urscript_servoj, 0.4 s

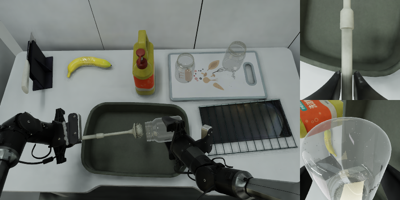R joints 62 93 -35 52 -29 70, 265 -8 138, 71 49 -51, -55 -8 -83, 77. L joints 11 74 -42 -25 56 106, 236 269 137, 21 -30 -93, -97 -16 -16, 15. Camera -5 0 869, 46 6 -89, 3 -100 -5
servoj([1.0770, 1.6167, -0.6075, 0.9084, -0.5069, 1.2137]) # right
rq_move(58) # right
servoj([0.1852, 1.2848, -0.7302, -0.4342, 0.9779, 1.8477]) # left
rq_move(217) # left

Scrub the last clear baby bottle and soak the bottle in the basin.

rq_move(115) # right
servoj([0.1996, 1.2743, -0.7319, -0.4364, 1.0038, 1.8656]) # left
rq_move(255) # left
